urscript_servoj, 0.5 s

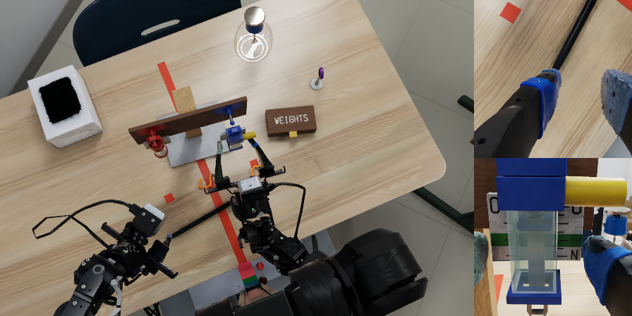R joints -10 -2 -25 70 12 -31 50, 311 -76 200, 96 -12 26, -13 -99 0, 51. L joints -12 -75 49 120 -56 -13 34, 200 127 165, 25 -50 -83, -83 -55 9, 23. Camera 76 21 1105, 21 -9 -97, -39 -92 0
servoj([-0.1736, -0.0293, -0.4366, 1.2165, 0.2058, -0.5463, 0.8740]) # right
rq_move(112) # right
servoj([-0.2151, -1.3037, 0.8510, 2.0928, -0.9753, -0.2216, 0.5863]) # left
rq_move(190) # left

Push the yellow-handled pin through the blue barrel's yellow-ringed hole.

servoj([-0.1224, -0.0201, -0.4302, 1.1745, 0.2186, -0.5203, 0.8610]) # right
rq_move(153) # right
rq_move(188) # left
